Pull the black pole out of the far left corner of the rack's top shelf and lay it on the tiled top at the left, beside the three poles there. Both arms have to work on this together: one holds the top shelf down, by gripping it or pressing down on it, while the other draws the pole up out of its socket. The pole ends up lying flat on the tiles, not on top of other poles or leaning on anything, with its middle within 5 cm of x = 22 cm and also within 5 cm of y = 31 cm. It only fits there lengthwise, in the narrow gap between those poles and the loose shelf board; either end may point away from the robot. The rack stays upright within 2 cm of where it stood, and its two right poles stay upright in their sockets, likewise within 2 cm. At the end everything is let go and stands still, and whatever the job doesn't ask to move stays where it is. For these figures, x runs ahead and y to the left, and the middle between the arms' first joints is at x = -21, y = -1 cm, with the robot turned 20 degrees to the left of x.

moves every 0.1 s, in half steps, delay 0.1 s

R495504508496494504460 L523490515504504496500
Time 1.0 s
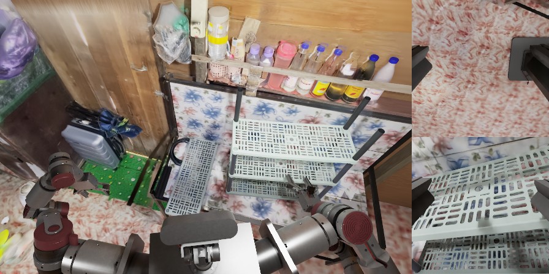C556 R608768375491538592595531496082e633713235 L372767347498600501599502512083e338720318

R487508513491488505460 L545478529511508493500
R478508518487478509460 L575464551519514488500e509468529
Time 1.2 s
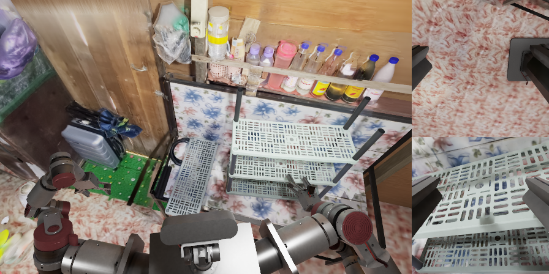C556 R607770376487541590594533499052e637714237 L376765350500600504599499510083e339718320

R472506521483472512460 L597452565524520485500e512460536
R466496514481468510463e593490569 L603444568526518483500
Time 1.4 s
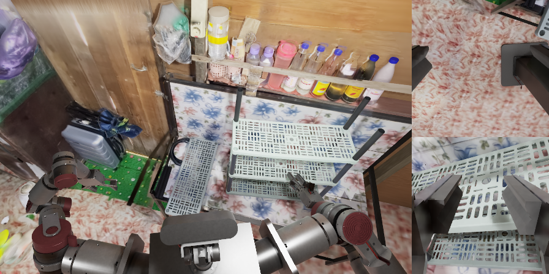C556 R604771379476546586592539505023e645714243 L386761356506599511600493503083e341716324

R463488506481468508478 L606444564526518483500
R461474492481468508500 L608444562526520485500
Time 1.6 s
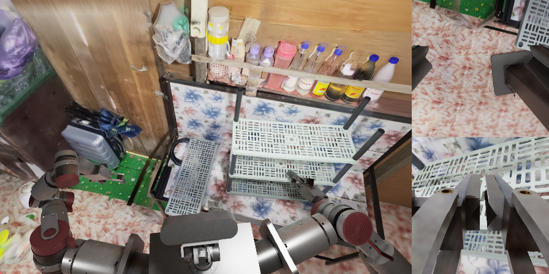C556 R601769380465550579589543512000e654711250 L397756363514597520599487496083e345714328

R456464481483466508500 L608442560526520485500e540476541
R455454467485464506500e557424551 L608440556526518485500e540476539
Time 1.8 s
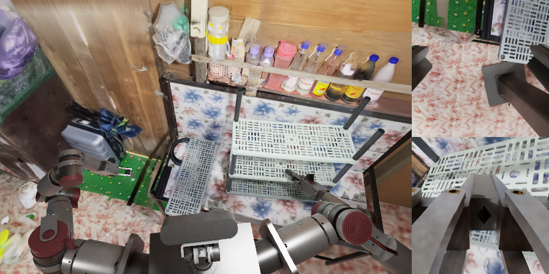C556 R597766379457552574587546518000e661707256 L406752368519595526598483490083e348713332

R455444457487464509500e529444529 L606438556526518485500
R461434451493466509500 L609438552524518487500
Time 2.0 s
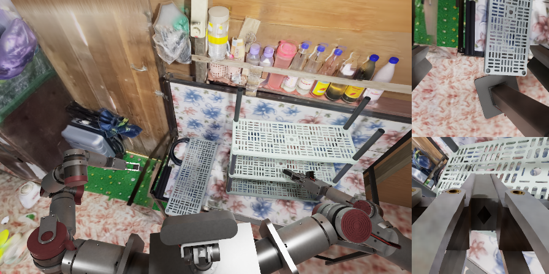C556 R593760376447554565583549528000e666701260 L417746374526591533596479482083e353711336

R465422454497466508500 L609438552524516487500
R468418464502468504500 L609436550526518487500
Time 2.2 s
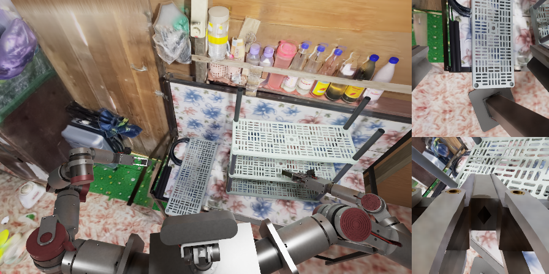C556 R588750371435553555576552539000e667698262 L432738381534585540593476472083e359709340

R467416472506468503500 L608436546526518487500
R465416488508470499500 L608434546526516487500
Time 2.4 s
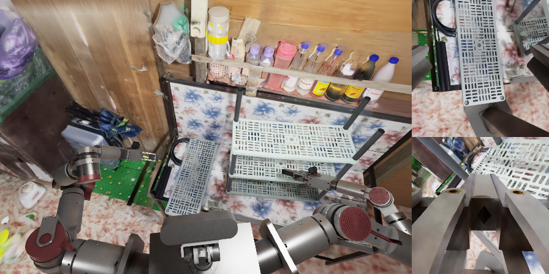C556 R586743369430551550571552547000e668696264 L440733385539581544591475466083e363708342

R462416500509470495500 L608434544526516487500
R454424515513472489500 L610436542526516487500
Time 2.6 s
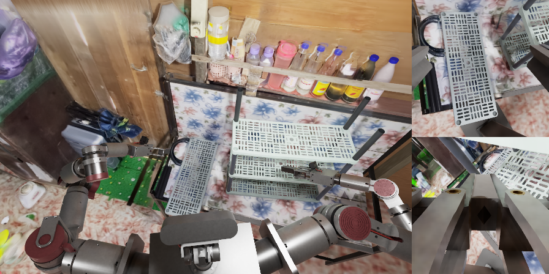C556 R581731369424550542565549559000e672693273 L455725392547572550586474456083e370707344

R448430530515476488500 L610436542526514485500
R448450549516480484500 L610434542526514487500
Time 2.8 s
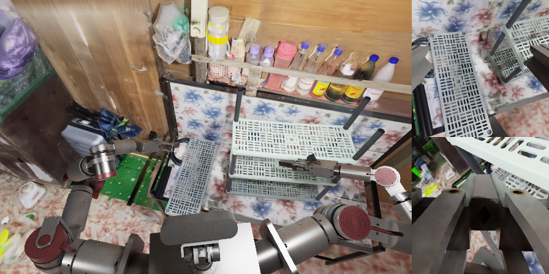C556 R578725371423551540562544564000e675690281 L464720396552567553583474451083e374707346

R447466561518482482500 L610436540525516489500
R446482570516486482500e501466633 L610436542528514487500
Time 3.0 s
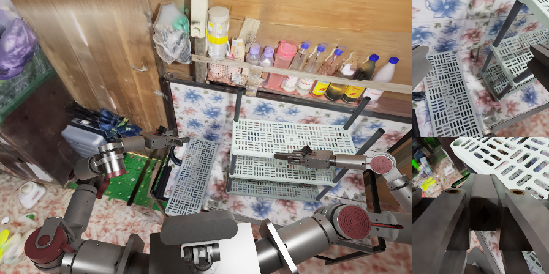C556 R573719377424552538561537571000e677686293 L475714400558559556579476444083e379707347

R447496575516488482500e488468629 L610438542528512487500
R447502577518490480500 L612442543527512489500
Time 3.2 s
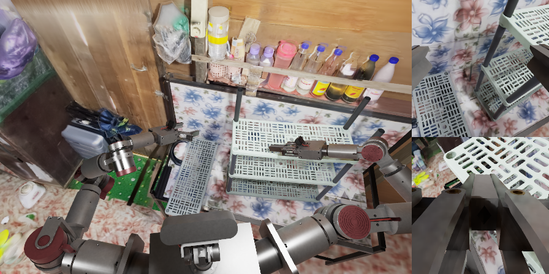C556 R567717388426555539560526576000e676681310 L490706407564548560575479437083e386706347

R449506577514492481500 L612442543529512489500
R449512575514492481500 L612446545532510487500
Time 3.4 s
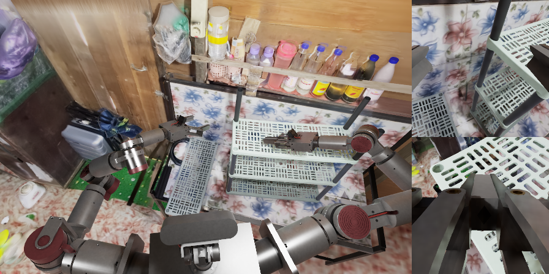C556 R563717395429557541560520577000e674679319 L499702410567541561572482433083e391706348

R449514577514494481500 L611452549531510489500
R459514562514494485500 L592466544527506493500
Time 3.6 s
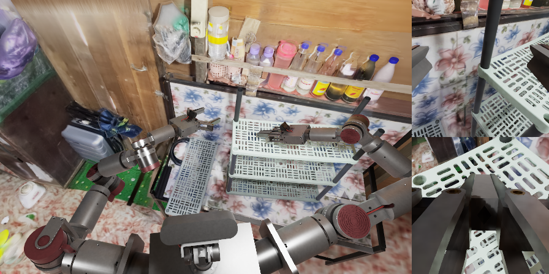C556 R558718404432559543560511579000e670676329 L511696416571530563569488428083e397707347

R465516546509494487500 L572476540523502492500
R474514533505498491500 L553486528517502496500
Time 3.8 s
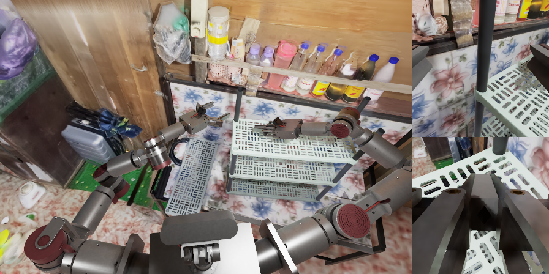C556 R554718411434560545559505581000e666674336 L520693421573522565567493427083e403707346

R480510520505498494500 L538492518512500497500
R491508509 L519492510506500499500
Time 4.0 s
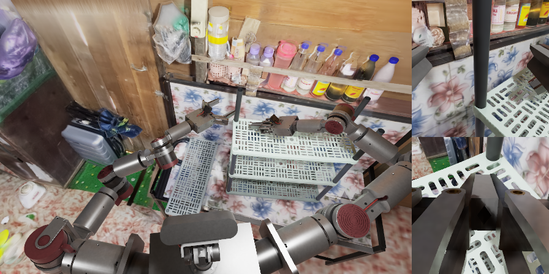C556 R552719415436561547559501581000e663674341 L526692424573517566567497426083e407708345

R496508500 L506494501e500492502
R498508496 L498492502
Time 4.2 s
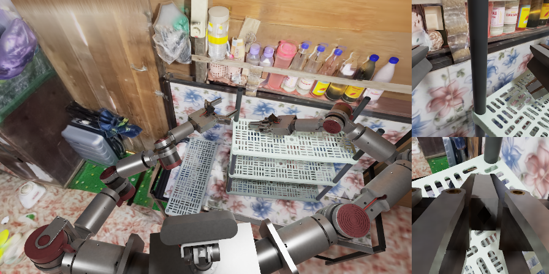C556 R552719416436561547559500581000e663673341 L527693424573517566567497426083e408708345

R500506496 L496492502
R500506496 L498494502
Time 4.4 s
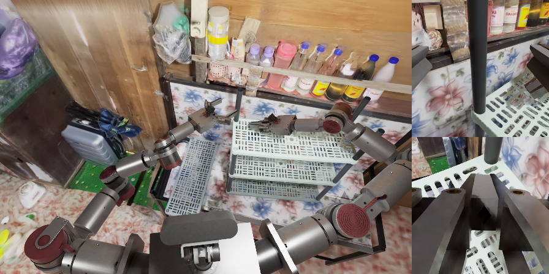C556 R551719416436561547559500581000e663673341 L527693424573517566567497426083e408708345

R500506496 L498496502
R500504498
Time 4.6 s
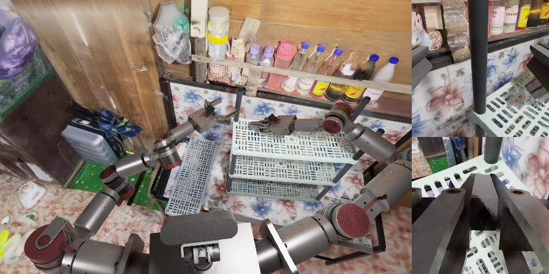C556 R551719416436561547559500581000e663673341 L527693424573517566567498426083e408708345

hold
hold
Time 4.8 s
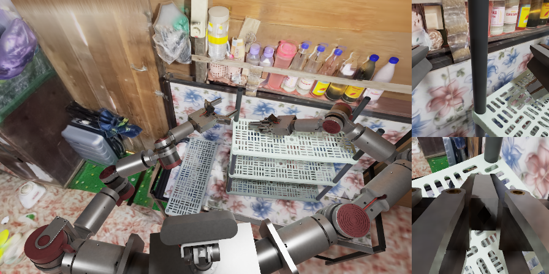C556 R551720416436561546559500581000e663673341 L527693424573517566567498426083e408708345

hold
R500512498 L511496511500500500465
R502526496 L524494523500500500465
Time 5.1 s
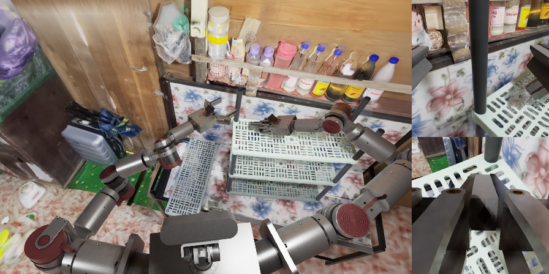C556 R551720416436561546559500581000e663674341 L527693425573517566567497426078e408707345

R507530495 L531494530500500500475
R509530493 L537496530500500500494
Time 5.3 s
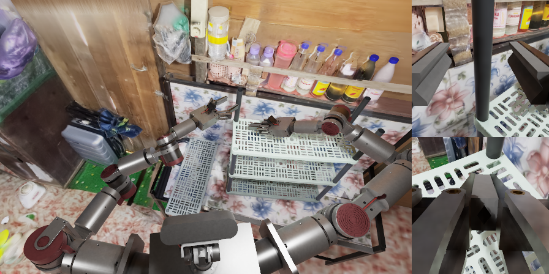C556 R551722415436561546559500581000e663674341 L529692428573517566567497426050e411705345

R509524495 L533498526
R509520495 L528498517e522466498
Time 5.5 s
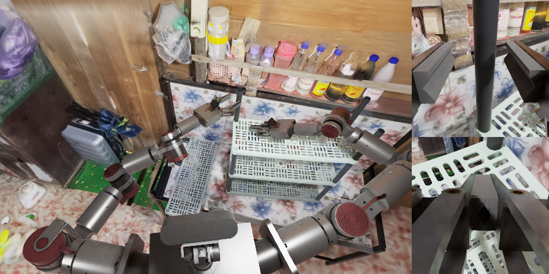C556 R552726415436561546559500581000e664675340 L533692432573517566568497426047e416701344

R509514495 L519500510e508472501
R506510497 L509500509
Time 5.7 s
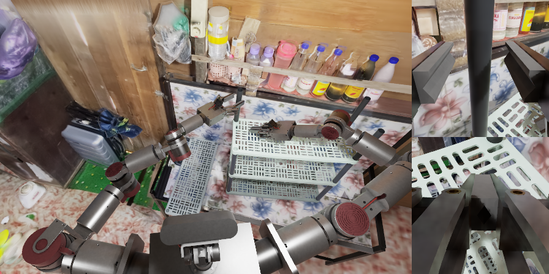C556 R553727414436561546559500581000e665675339 L536692433573517566567497426047e418698344

R504508496 L504498504502500500462
R504508496 L502500500500500500462
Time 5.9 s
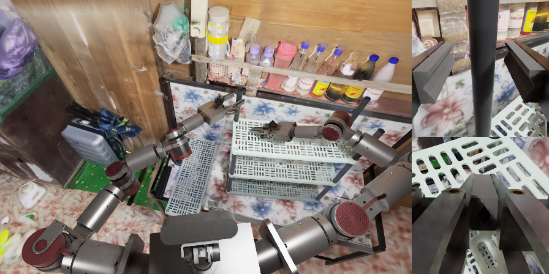C556 R554728414436561546559500581000e665675338 L536692434573517566567498426035e418697344

R502504498 L500502500500500500475
L500500500500500500488e494492503
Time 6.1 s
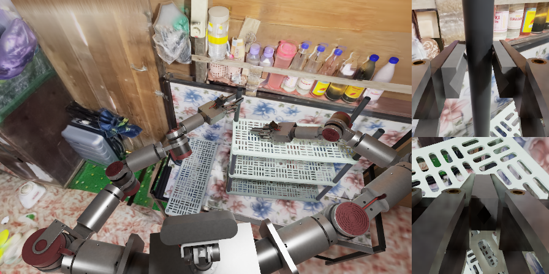C556 R554728414436561547559500581000e665675338 L536692434573517566567498426023e418697344

L500500500500500500488e494490503
L498500502500500500488
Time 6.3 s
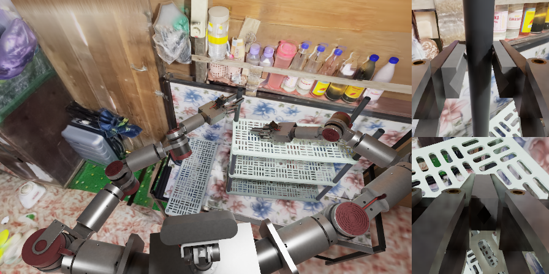C556 R554728414436561547559500581000e665675338 L536692434573517566567497426023e418696344

hold
hold
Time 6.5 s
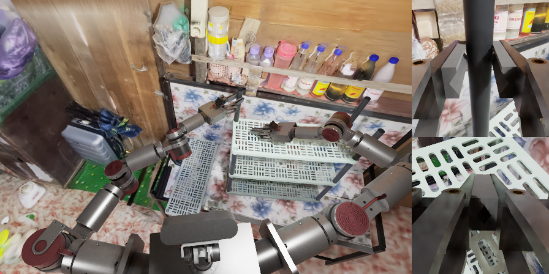C556 R554728414436561547559500581000e665675338 L536692434573517566567497426023e418696344

hold
hold
hold
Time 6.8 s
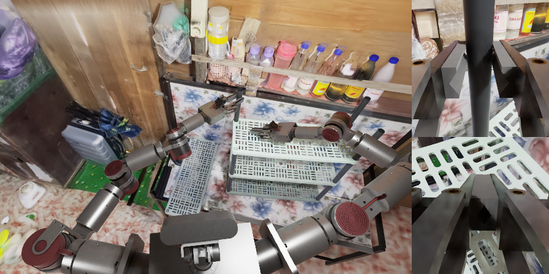C556 R554728414436561547559500581000e665675338 L536692434573517566567497426023e417696344

R502504500
R504506498
